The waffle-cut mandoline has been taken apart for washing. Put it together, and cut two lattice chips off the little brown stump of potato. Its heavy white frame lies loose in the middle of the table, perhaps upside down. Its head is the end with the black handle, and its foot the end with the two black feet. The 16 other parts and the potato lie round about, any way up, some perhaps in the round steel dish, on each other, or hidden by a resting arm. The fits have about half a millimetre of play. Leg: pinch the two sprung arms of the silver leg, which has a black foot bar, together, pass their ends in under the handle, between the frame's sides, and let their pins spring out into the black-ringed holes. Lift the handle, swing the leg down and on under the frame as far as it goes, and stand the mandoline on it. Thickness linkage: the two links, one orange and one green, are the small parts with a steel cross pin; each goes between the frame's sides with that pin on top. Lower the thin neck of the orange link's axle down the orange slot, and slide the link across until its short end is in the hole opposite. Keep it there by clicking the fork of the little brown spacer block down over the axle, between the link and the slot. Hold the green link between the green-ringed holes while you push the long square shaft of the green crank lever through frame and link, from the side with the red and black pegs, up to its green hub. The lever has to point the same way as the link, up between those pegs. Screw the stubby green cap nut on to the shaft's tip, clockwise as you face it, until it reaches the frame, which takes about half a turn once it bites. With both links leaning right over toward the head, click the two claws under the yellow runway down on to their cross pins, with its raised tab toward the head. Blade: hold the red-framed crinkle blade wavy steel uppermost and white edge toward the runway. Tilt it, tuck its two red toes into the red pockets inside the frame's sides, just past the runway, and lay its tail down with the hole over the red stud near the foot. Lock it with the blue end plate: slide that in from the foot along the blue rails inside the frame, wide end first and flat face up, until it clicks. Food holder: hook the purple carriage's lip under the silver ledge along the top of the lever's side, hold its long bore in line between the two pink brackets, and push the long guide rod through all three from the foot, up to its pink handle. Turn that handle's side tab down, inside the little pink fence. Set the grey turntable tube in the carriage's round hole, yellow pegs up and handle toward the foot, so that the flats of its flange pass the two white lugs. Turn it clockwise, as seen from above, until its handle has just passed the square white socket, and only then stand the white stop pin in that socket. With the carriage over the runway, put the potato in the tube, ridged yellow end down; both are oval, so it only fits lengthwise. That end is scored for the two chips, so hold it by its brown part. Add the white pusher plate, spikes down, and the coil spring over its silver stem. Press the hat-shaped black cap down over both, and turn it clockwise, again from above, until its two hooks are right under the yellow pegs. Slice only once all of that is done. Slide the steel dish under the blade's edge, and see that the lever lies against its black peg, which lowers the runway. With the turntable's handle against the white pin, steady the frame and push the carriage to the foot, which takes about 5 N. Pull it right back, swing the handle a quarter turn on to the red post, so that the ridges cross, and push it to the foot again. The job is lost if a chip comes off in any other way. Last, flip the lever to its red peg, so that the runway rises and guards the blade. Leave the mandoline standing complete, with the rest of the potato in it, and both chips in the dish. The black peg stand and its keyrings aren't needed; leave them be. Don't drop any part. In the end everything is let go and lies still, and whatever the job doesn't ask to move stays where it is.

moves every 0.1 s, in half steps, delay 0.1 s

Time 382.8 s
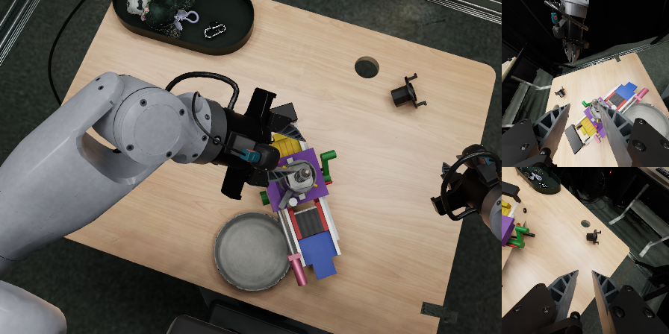C573 R579695312494578562588476540021e613588227 L516671306573568508468544416043e410643255

R479526533498506490500e481528551 L499504504508508498500
R479528533498506490500e477532546 L499504506510506498500
R488538548497516488500 L504500507515510495500
R476540559497514488500 L503504505515514495500
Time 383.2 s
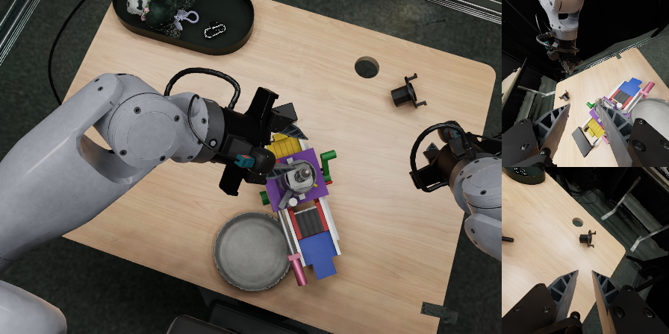C573 R578701324509579561589467530021e608594241 L517671307576564508463554424043e409642254

R479528533496506493500 L501504504510508498500
R483530535496506493500 L501504504510506498500
R492538549497512488500 L505502503513512495500
R484544559499514488500 L505506505515514495500
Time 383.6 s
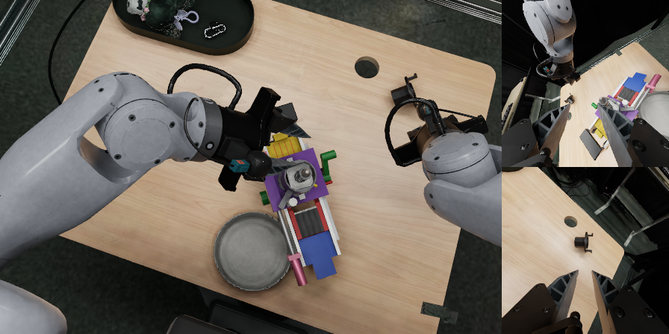C573 R576707333520579558589460524021e600600252 L518671308579561508459562433043e408641254

R483530535499508494500 L501504504509508496500
R490536529498502498500 L501502504509508496500
R505548540499504496500 L504502507515514495500
R503550542499504496500 L504504509516512497500
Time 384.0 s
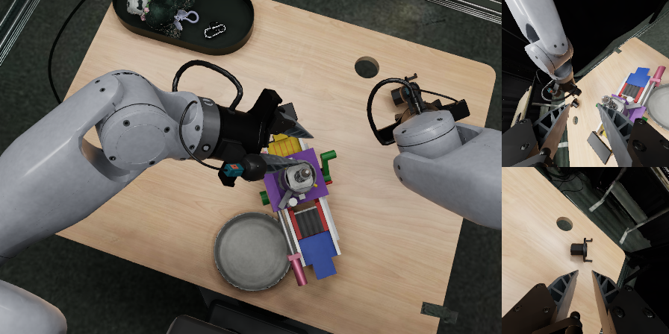C573 R576713341525578557588457520021e592606259 L519671309581558507456568442043e407641255

R492530520 L507500513519514494500
R493510504 L509498512525520490500
R498504498 L506496519525520492500
R498504498 L505490523525520492500
